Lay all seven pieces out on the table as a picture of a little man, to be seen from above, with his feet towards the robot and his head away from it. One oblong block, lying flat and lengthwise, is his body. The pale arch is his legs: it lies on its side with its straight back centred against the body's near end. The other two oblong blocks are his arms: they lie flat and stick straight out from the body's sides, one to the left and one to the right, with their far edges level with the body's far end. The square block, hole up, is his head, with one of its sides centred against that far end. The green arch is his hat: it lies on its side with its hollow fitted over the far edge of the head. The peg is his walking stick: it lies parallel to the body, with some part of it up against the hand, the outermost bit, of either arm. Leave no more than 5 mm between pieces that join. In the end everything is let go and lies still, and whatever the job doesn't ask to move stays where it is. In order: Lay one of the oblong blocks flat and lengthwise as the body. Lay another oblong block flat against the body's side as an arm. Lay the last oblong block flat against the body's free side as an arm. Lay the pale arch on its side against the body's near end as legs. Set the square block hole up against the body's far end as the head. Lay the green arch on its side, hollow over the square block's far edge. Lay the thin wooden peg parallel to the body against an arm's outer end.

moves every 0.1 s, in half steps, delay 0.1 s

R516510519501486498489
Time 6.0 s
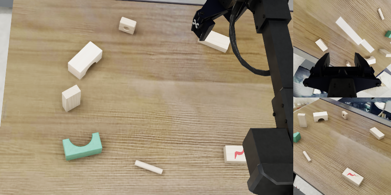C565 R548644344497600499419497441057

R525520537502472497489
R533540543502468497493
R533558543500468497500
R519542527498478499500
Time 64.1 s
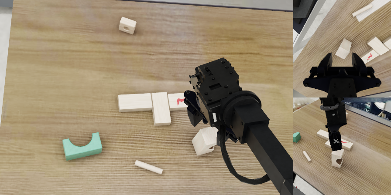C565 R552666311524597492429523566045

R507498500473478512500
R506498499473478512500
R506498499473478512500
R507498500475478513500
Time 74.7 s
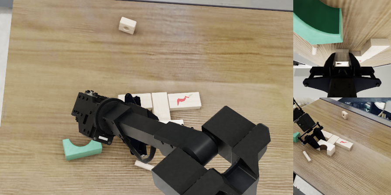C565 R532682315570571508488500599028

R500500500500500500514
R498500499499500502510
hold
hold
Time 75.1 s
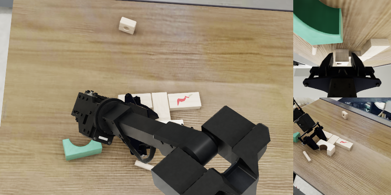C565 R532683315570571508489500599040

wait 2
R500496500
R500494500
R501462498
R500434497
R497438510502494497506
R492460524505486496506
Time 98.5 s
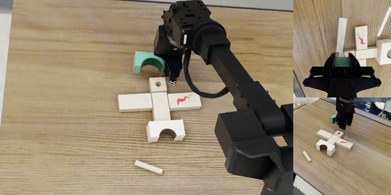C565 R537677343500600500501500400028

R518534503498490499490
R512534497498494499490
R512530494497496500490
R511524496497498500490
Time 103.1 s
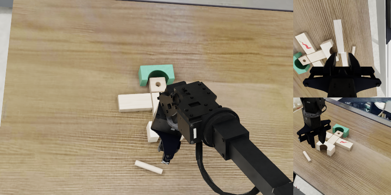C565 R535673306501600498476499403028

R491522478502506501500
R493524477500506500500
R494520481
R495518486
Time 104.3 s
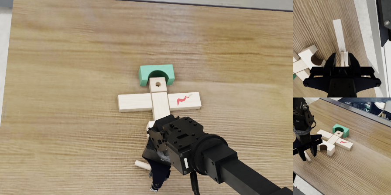C565 R533682299501600500469500405028

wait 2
R498512499
R498524499
R500524497
R500516497498498499500
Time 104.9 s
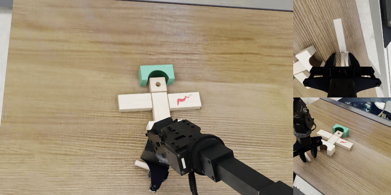C565 R533685299500600500469501405028

R500508497498496499473
R498502499499498502473
R500500500500500500486
R500500500500500500494
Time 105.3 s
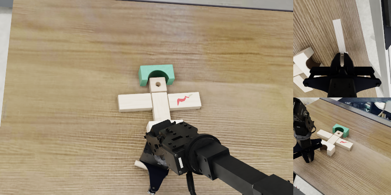C565 R533686298500600500469500405008

R500500500500500500494
R500500500500498500494
R499482504502500501494
R500464507503502500494
R500470507
R496482509
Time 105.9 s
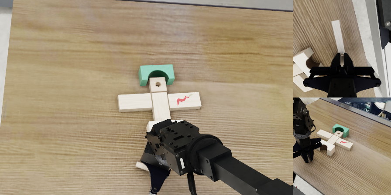C565 R533684298501600498469499405008

R499492502
R500494503
R500494503
R500494503
R499496502
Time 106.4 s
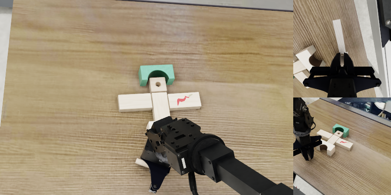C565 R533683299501600499469500405008

hold
hold
hold
R511482508500514500494
R521464518500528500494
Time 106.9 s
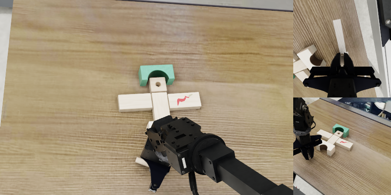C565 R533682299501600499468500405008

R527468528500536500494
R533482533499542502494
R534492531497544500494
R536494532498544499494
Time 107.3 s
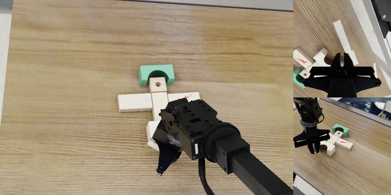C565 R537676304501600500448500415008

R534496531500542500494
R534500531497542500494
R535504529497542500494
R535508529497542500494
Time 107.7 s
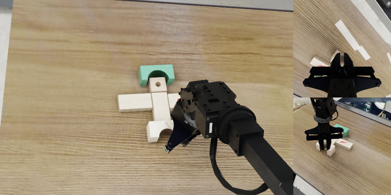C565 R543674310500600501426501433008

R535508529497542500494
R537510531497542500494
R536512532497542500494
R536516532499542502494
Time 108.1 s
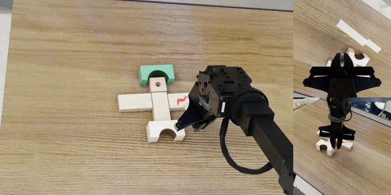C565 R549675317500600501411501455008

R535522529497542500494
R535526529497542500494
R524520518497526500494
R516526509499514502494
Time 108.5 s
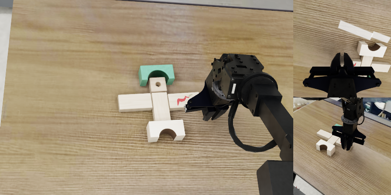C565 R554677322501600499402500480008

R509532504499510502494
R507536500497510500494
R506532499497510500494
R506526499497508500494
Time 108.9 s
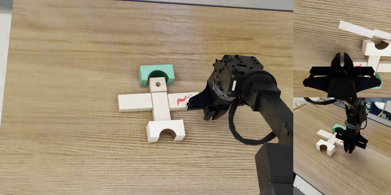C565 R555681324501600500401500486008

R501522498
R497522498
R494520498500500500494
R494520495
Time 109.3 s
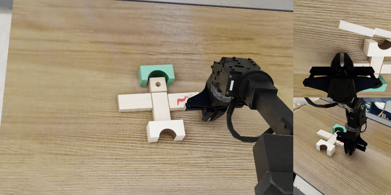C565 R555684324501600500401501488008

R496516495
R498512496
R497508498
R497508498
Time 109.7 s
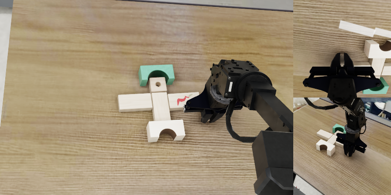C565 R555685324501600500401501489008

R497508498
R497508498
R498506499
hold
hold
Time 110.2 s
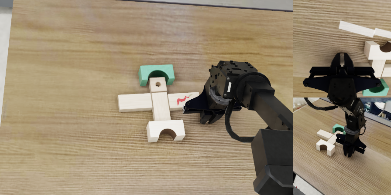C565 R555686324501600499401500489008

hold
hold
R500500500500500500515
R500500500500500500515
R500500500500500500512
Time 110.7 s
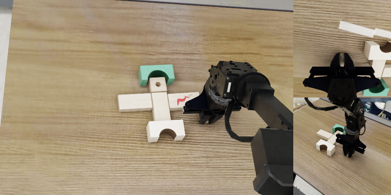C565 R555686324501600499401500489015

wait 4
R500494503
R501488506503500500500
R505470504
R509452502501502498500
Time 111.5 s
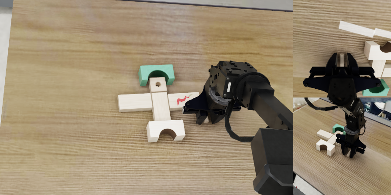C565 R555686323501600499401500489022

R508422496
R506400492504498498500
R506406479
R507422468503498500500
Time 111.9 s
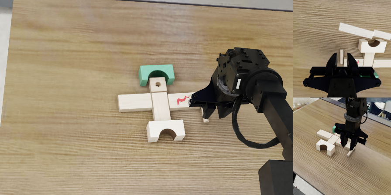C565 R555673321501600498401500488022

R507454478
R506478492
R506494495
R506496495
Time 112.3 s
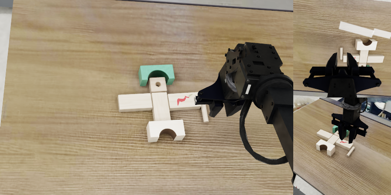C565 R555665319501600499401501488022

R505494496
R506494495
R505496496
hold
hold
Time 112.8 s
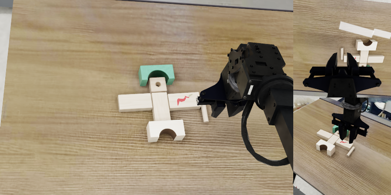C565 R556665319501600499401501488022

hold
hold
hold
hold
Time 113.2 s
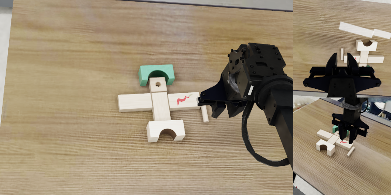C565 R556665318501600499401501488022

hold
hold
hold
hold
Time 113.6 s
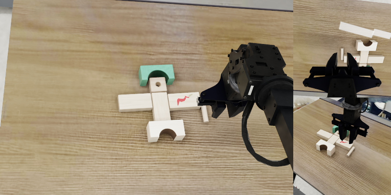C565 R556665318501600499401501488022

hold
hold
hold
hold
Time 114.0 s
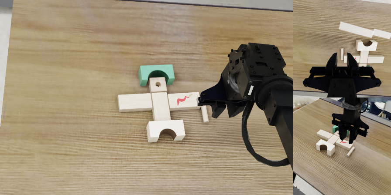C565 R556665318501600499401501488022

done
